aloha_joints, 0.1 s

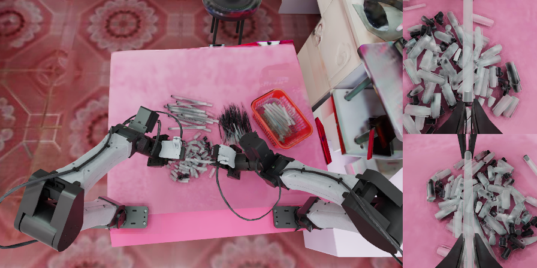R joints 47 83 26 15 -28 -23, 174 -10 64, 10 80 -59, 99 -13 0, 8. L joints -23 83 42 -38 36 69, 191 121 63, -9 -59 -80, -99 12 3, 8. Camera 0 40 862, 33 -1 -94, 0 -100 1
[-0.402, 1.448, 0.725, -0.661, 0.622, 1.213, 0.08, 0.815, 1.452, 0.457, 0.260, -0.496, -0.400, 0.09]

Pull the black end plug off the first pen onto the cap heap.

[-0.372, 1.448, 0.728, -0.683, 0.624, 1.260, 0.05, 0.793, 1.421, 0.433, 0.249, -0.514, -0.416, 0.00]
